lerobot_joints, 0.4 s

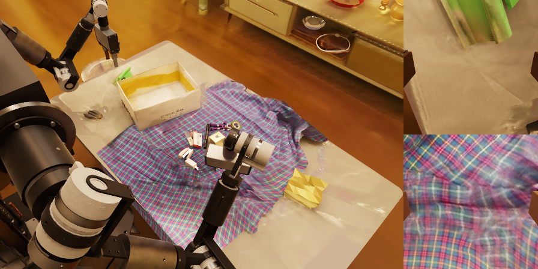R joints 133 -71 -96 -101 41 123 -14, 473 -362 131, 23 23 -95, 59 -80 -5, 74. L joints -120 -89 103 -109 -14 139 -21, 480 461 132, -4 -2 -100, 0 -100 2, 74. Camera 12 -788 1014, 42 52 -75, 77 -63 0
{"right_j1.pos": 132.8, "right_j2.pos": -70.6, "right_j3.pos": -96.0, "right_j4.pos": -100.5, "right_j5.pos": 40.8, "right_j6.pos": 123.3, "right_j7.pos": -13.9, "right_grip.pos": 100, "left_j1.pos": -119.8, "left_j2.pos": -88.8, "left_j3.pos": 103.2, "left_j4.pos": -109.1, "left_j5.pos": -13.7, "left_j6.pos": 139.0, "left_j7.pos": -20.8, "left_grip.pos": 100}

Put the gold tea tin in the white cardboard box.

{"right_j1.pos": 143.1, "right_j2.pos": -75.8, "right_j3.pos": -104.0, "right_j4.pos": -82.7, "right_j5.pos": 47.2, "right_j6.pos": 116.0, "right_j7.pos": -36.3, "right_grip.pos": 100, "left_j1.pos": -119.8, "left_j2.pos": -88.8, "left_j3.pos": 103.2, "left_j4.pos": -109.1, "left_j5.pos": -13.7, "left_j6.pos": 139.0, "left_j7.pos": -20.8, "left_grip.pos": 100}
